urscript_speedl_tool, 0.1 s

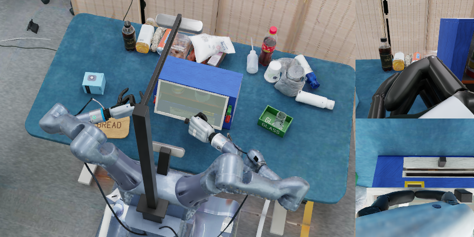R 107 1657 912, 21 72 66, -96 1 30, 0, tips 1 97 105, -13 105 139, -20 78 90, -37 80 83, -54 81 72. L -182 1607 1035, 29 9 95, 96 0 -30, 48, tips 1 90 129, 19 129 152, 19 79 82, 36 83 73, 54 83 67. Camera 1787, 0 87 49, 100 0 0

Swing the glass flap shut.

speedl(in_tool([-0.077, 0.001, 0.156, -0.02, -0.31, 0.06]), a=5) # right
rq_move(255) # right
set_thumb([0.000, 0.000, 0.000]) # right
set_index([0.000, 0.000, 0.000]) # right
set_middle([0.000, 0.000, 0.000]) # right
set_ring([0.000, 0.000, 0.000]) # right
set_little([0.000, 0.000, 0.000]) # right
speedl(in_tool([0.000, 0.000, 0.000, 0.00, 0.00, 0.00]), a=5) # left
rq_move(120) # left
set_thumb([0.000, 0.000, 0.000]) # left
set_index([0.000, 0.000, 0.000]) # left
set_middle([0.000, 0.000, 0.000]) # left
set_ring([0.000, 0.000, 0.000]) # left
set_little([0.000, 0.000, 0.000]) # left
